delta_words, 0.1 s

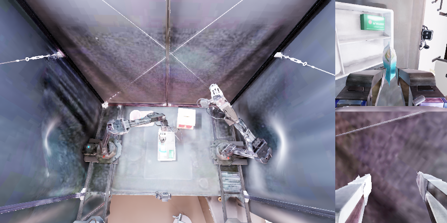R 316 812 544, -3 51 86, -48 -76 44, 46. L -30 1116 245, 1 71 -70, 1 -70 -71, 14. Camera 1256, 1 91 42, 100 -1 0

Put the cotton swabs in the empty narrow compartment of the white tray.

R right 0 tipaway 0 open 1 L left 2 down 24 near 8 tipaway 0 close 14
